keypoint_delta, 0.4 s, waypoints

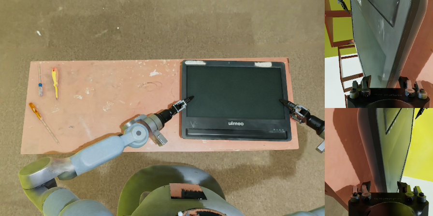R 520 1058 271, -68 34 65, -34 -93 14, 61. L 117 1057 287, 74 34 58, -35 93 -10, 60. Camera 1095, 0 97 23, 100 0 0

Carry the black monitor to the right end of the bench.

R556479447502501497502511499 L438479452498503498499513499
